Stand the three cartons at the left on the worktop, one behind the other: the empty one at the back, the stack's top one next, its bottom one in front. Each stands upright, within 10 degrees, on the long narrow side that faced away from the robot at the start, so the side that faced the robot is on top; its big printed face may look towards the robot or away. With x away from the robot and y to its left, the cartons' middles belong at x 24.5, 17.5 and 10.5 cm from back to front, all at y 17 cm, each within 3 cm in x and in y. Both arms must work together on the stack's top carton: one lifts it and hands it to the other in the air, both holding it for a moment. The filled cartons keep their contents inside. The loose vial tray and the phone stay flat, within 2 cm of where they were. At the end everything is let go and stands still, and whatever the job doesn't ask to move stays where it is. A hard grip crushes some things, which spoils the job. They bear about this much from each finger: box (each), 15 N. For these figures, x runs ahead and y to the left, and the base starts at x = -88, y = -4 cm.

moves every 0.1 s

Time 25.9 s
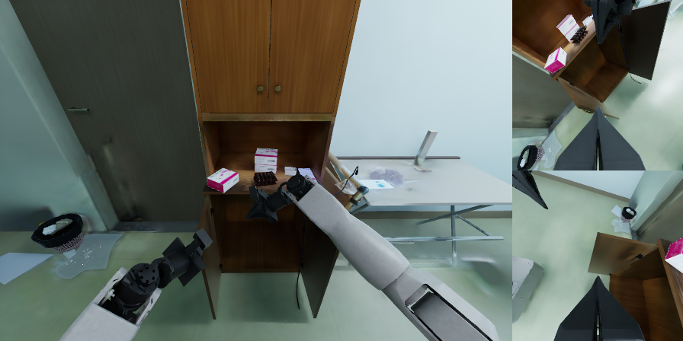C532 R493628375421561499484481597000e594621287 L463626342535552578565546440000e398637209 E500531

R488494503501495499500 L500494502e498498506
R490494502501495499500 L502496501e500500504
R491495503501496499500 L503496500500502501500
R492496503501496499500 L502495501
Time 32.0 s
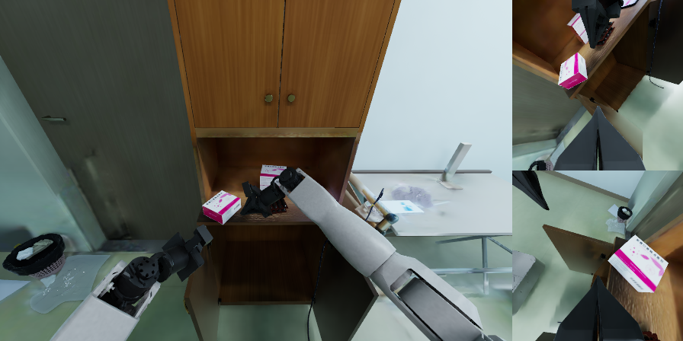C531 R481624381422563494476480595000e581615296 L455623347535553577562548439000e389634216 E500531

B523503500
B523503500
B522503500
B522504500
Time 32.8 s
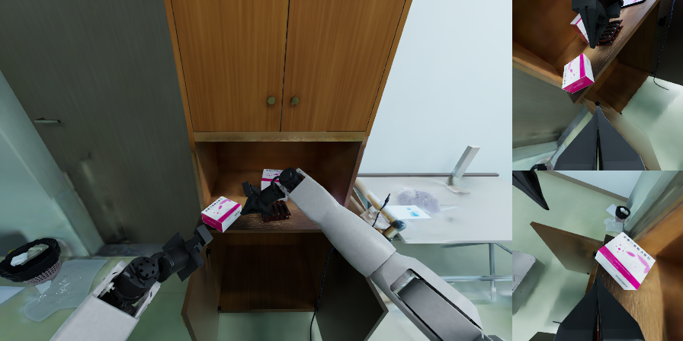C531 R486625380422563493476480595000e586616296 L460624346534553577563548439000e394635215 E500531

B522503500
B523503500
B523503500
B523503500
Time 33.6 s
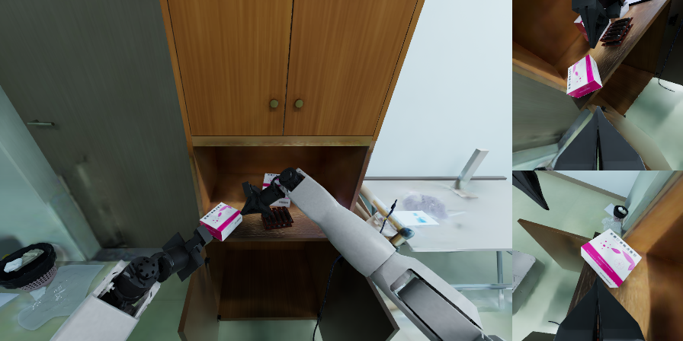C532 R488628379422563494476480595000e588618294 L462626346535553577562548439000e395637215 E500531

B522503500
B522503500
B522503500
B522504500
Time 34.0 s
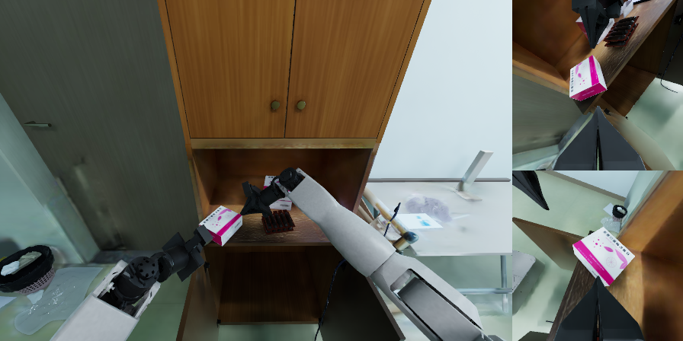C532 R492627376422563493475480595000e592617292 L466625343534553578563548439000e400636211 E500531

B522504500
B523504500
B523503500
B523503500
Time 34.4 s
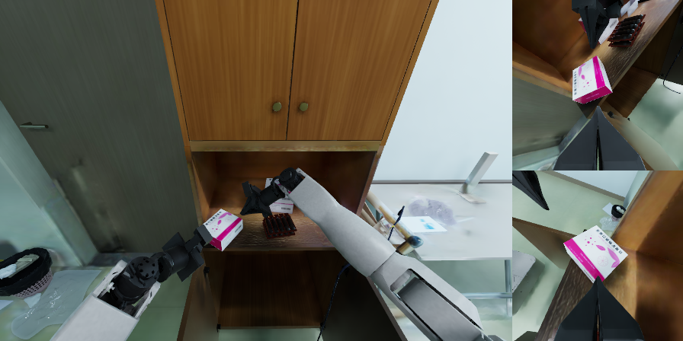C531 R485622379422563492475480595000e586613296 L460621345533553578563548440000e395632213 E500531

B523503500
B522503500
B522503500
B517503500
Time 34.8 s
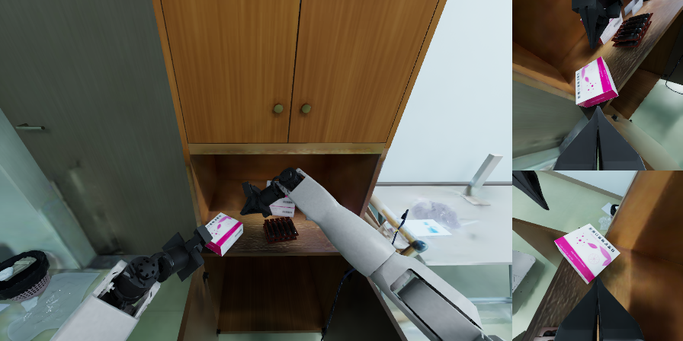C531 R485625378422563493476480595000e585615293 L459623344534553577562548439000e393634213 E500531

B512502500
B508502500
B505501500
hold
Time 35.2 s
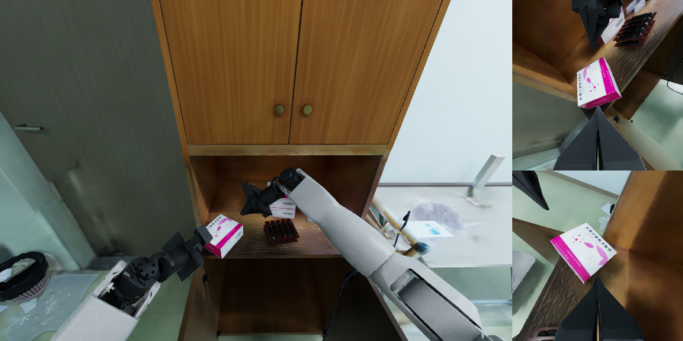C531 R486624377422563494476480595000e585614292 L460622344535553577562548439000e393633213 E500531

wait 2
R498510506500503500500 L498513508
R496520512500507500500 L497526515500501499500
R495520511500506500500 L497527515
R495524502499503500500 L499524511
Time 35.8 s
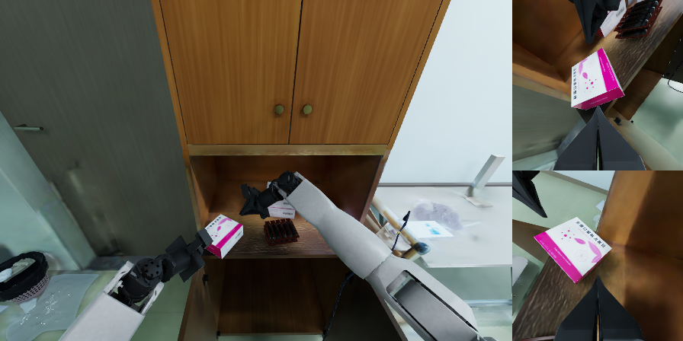C531 R484628381422563499482479596000e583616291 L459631348536554576562548438000e394634213 E500531

R496526499499502500500 L503523509
R495522495 L505520509
R495519492 L505517509
R495510491 L505506509
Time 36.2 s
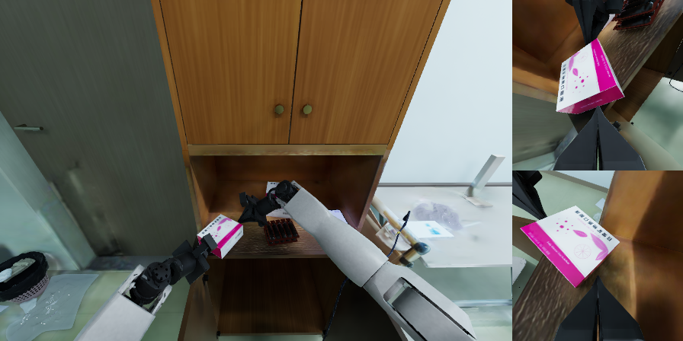C531 R483636380422563500484481597000e582618289 L460638350536554576562547437000e397636213 E500531

R496505491500501500500 L505501509
R497501491501502500500 L503499507501502500500
R500502491501504500500 L501500505
R503502483502506500500 L498500502500504499500
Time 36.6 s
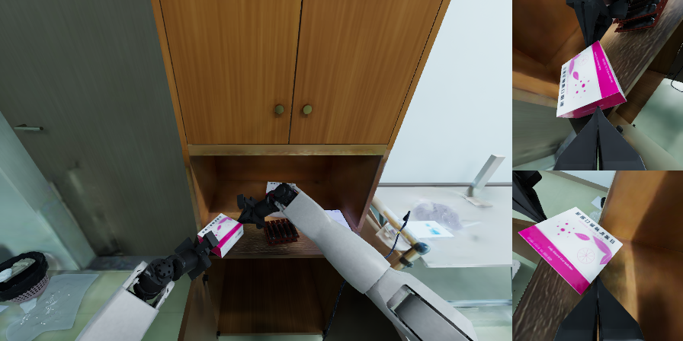C531 R482636378423563507490477597000e584622286 L461638353537553576561548437000e397636216 E500531

R506504478504508500500 L497500500500506499500
R507505471508509501500 L494501499500508498500
R508506467510510501500 L492500499500509498500
R506507464512508500500 L493500500499509498500
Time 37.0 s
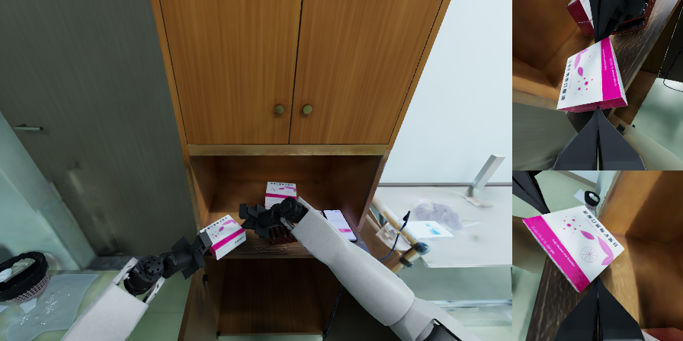C531 R486636371426561529505462592000e593630275 L459638353547553571555546430000e393633216 E500531

R505507464514507500500 L495500501499508498500
R503505468515506499500 L497500501499507497500
R502506469515506499500 L498499502499507497500
R500506472516505498500 L500499501499507497500
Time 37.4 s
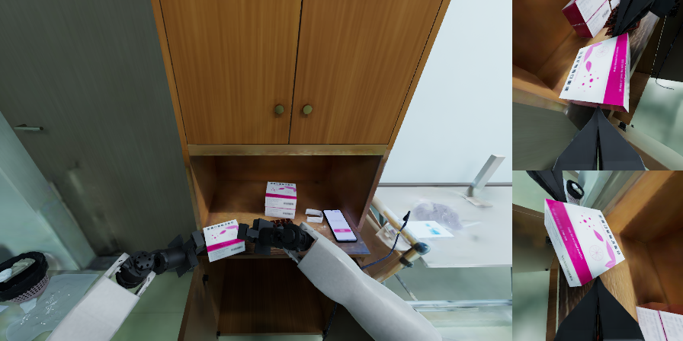C531 R489635362432552552514440579000e600637262 L456638354554553565549543424000e390631218 E500531

R499506472516504498500 L501499501499507497500
R497506474515503497500 L502499501499506497500
R497505476515504497500 L503498501499506497500
R497505478516504496500 L505499501499505497500
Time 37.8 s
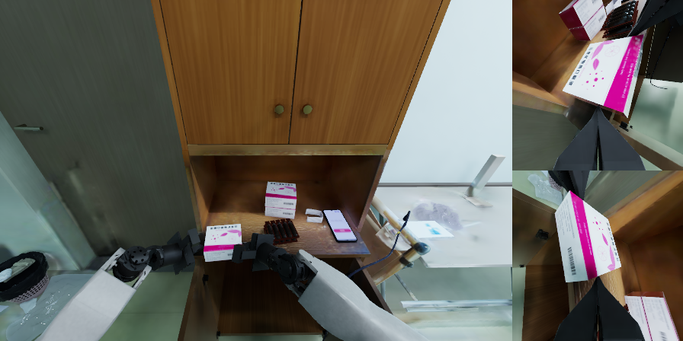C531 R489635355439540569516422560000e604640252 L455638355560552561546540421000e389630220 E500531

R496505479516504496500 L506499500499505496500
R496505481515504495500 L506499500499506496500
R497504482514503496500 L506500500498506497500
R500504484510502497500 L503500501499504498500
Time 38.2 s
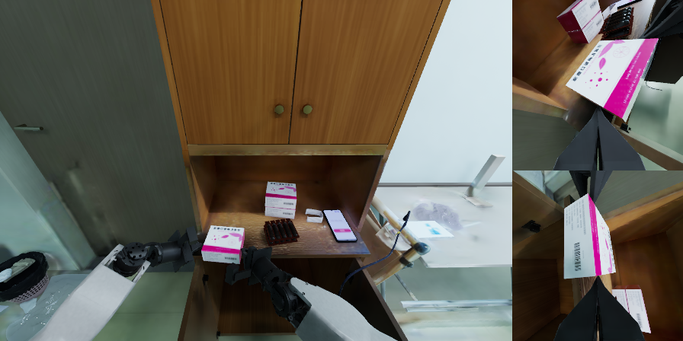C531 R488635350446527580514409540000e606642246 L456638356565551557543538418000e389629222 E500531

R503504487506501498500 L501499500499503498500e502502503
R506503490505500498500 L496496497500501498500
R508502491505499498500e509501488 L492492496502499499500
R506503488508499497540e510500487 L488484489505496500500
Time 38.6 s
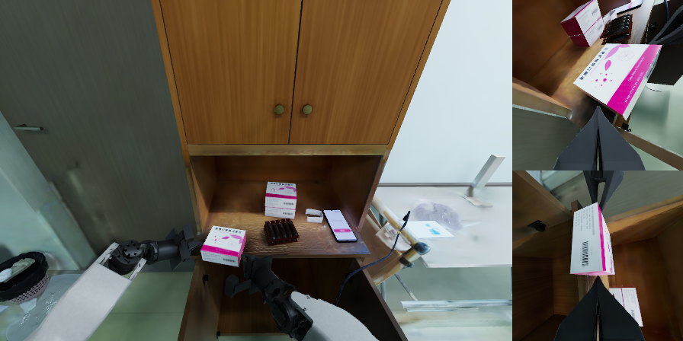C531 R489636345446521581512406532004e608643243 L453635355566548558543538418000e389629221 E500531

R502505484511498497540 L489477482506495501500
R500505488507498497540 L495486484504497500500
R500505489507498497540 L496487483504496500500
R499502489510498497527 L494484483505495500500
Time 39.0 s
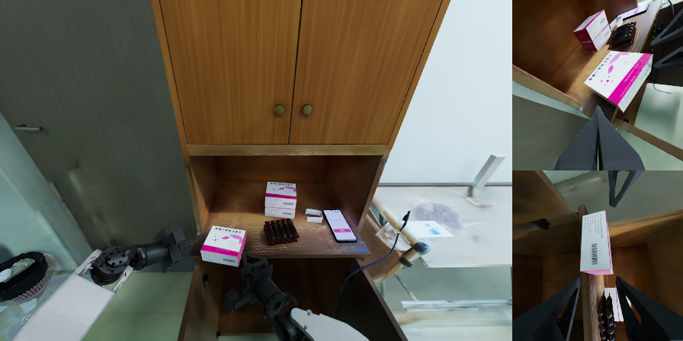C531 R489637340444513582507402520062e611642240 L449626350561544566548545425000e387628213 E500531

R499502488511498497513 L494480481505495501500
R500504492505498497500 L498492487502497500500
R500504494504499498500 L498494490501498500500
R501502495505499498500 L497492491502498500500
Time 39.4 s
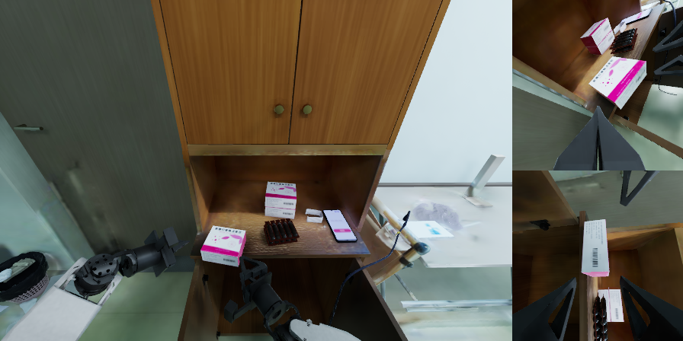C531 R488636337443506582504401510069e613642239 L447620345558541570551549429000e386627207 E500531

R500502494506499498500 L496490491503497500500
R500504494504499498500 L499493491502498500500
R500503496503499499500 L499496493501498500500
R501502497503499499500 L498496495501498500500
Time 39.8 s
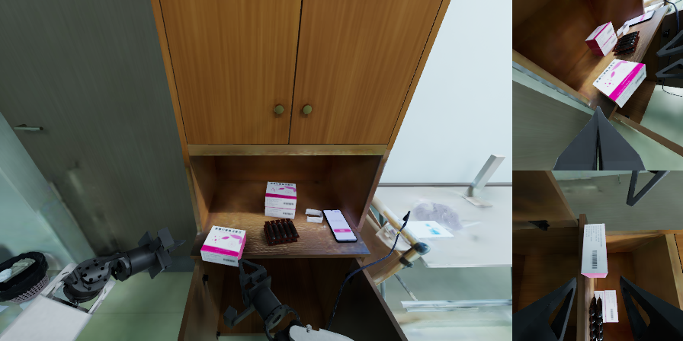C531 R487636335441502581502400504069e614641238 L446617343555539573553551432000e386627203 E500531

R501503497503500499500 L497495496502498500500
R501504497502500499500 L498495495
R501504497502500499500 L499496494501499500500
R501503498 L500498496
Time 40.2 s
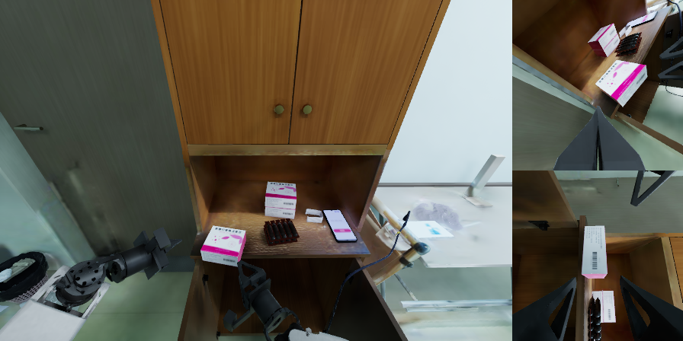C531 R487636334441500581501400501069e614641238 L445614341554538575554553435000e386627201 E500531

R501503499 L501500498
R501502500
R501502499
R501502500
R501502500
R501502500
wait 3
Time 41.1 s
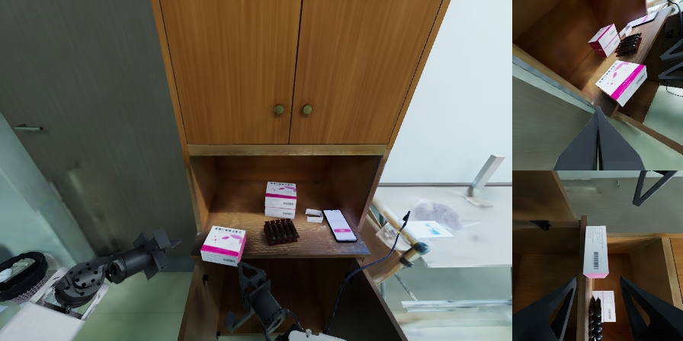C531 R487637334441500581501400500069e614641238 L445614341554538575555553435000e387627201 E500531

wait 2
R496501510501497499500 L499501500500499500508
R491502519501493499500
R489502526500493499500
R490496528501495501500 L500501499
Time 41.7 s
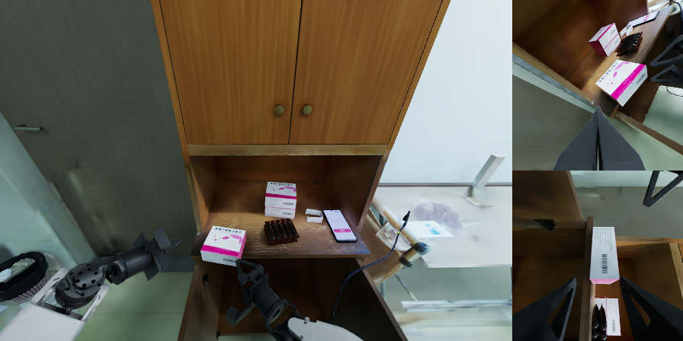C531 R485641338436502577498400500069e614640241 L445614341553538576555552435000e387627200 E500531

R487494522501497501500
R486497517
R486497515
R486498514 L500501499501499500500
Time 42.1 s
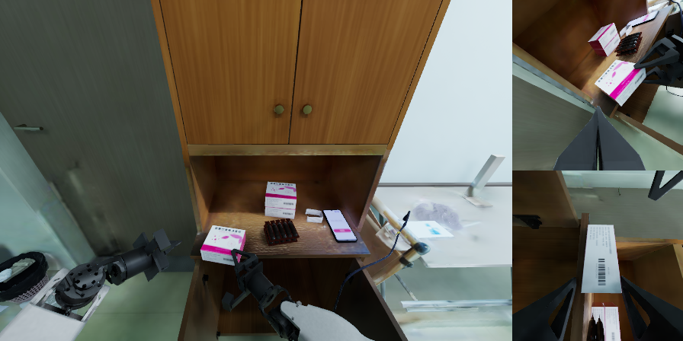C531 R480639347434500575498400499069e609641247 L445615341553538576555553435000e387627200 E500531

R490498508499499501495 L499500500
R495497504499499501495 L500501499
R498498501499499501495
R499498500500500500495
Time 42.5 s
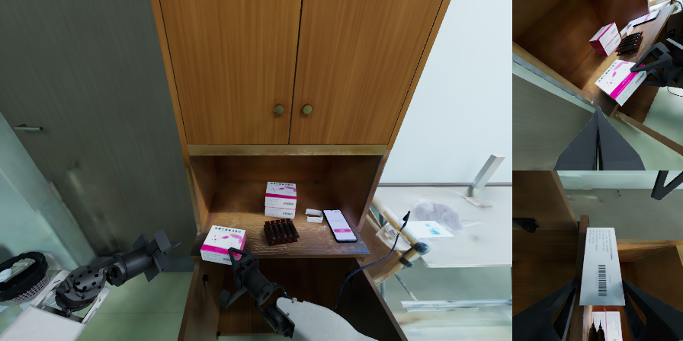C531 R478639348433500575499400499064e606641249 L445615341553537576556553436000e387628199 E500531

R499498500500500500495
R499498500500500500495
R499499501499500500495
R500500500500500500495
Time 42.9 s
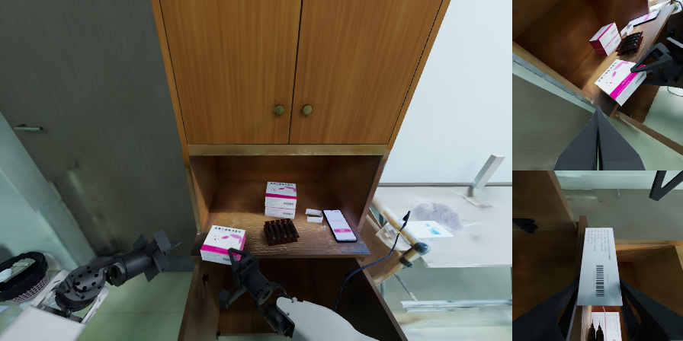C531 R478639348433500574499400499055e606641249 L445615341552537576556553436000e387628199 E500531

R500501500500500500495
R500501500500500500495
R500501500500500500495
R500501500500500500495
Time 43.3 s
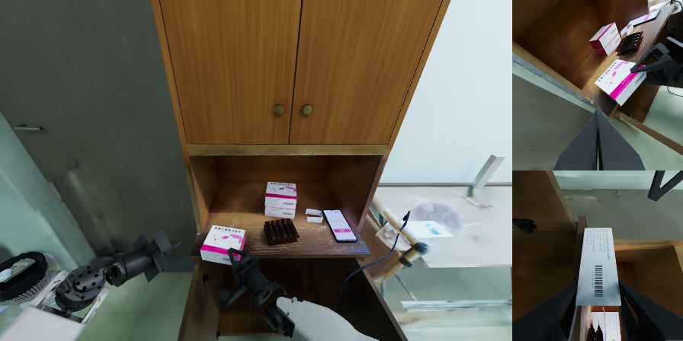C531 R478638348433499574500400499052e606641249 L445615341552537576556553436000e387628199 E500531

R500501500500500500495
R500493501495499501508
R499487501490499501500
R499485501489499501500
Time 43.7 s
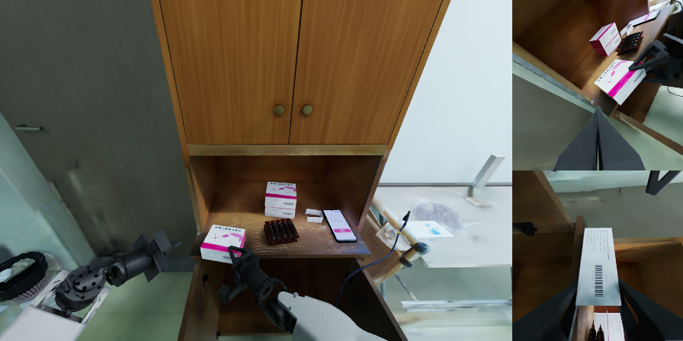C531 R478636348433506574500400508052e606641250 L445615341553537576556553436000e387628199 E500531

R498489499495499501500
R499489499497499502500
R499489499496499502500
R499487500496499502500
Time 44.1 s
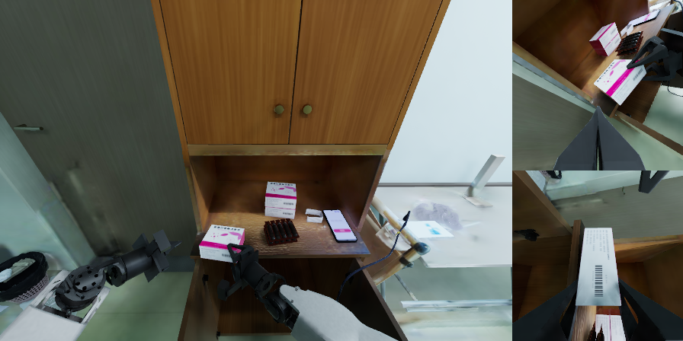C531 R477634348432511572501401516052e606640251 L445615341552537577556553436000e387628199 E500531

R499487500497500502500
R499488500496500502500
R499487500496499502500
R499489501
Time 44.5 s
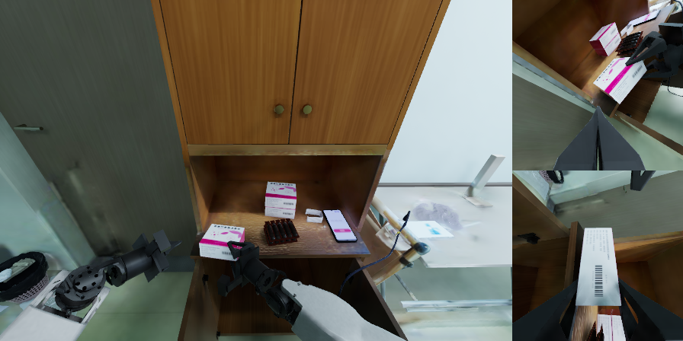C531 R478632348431515571502402522052e606639252 L445615341552537577556553436000e387628199 E500531

R499491501
R499495500
R500496499
R499496499
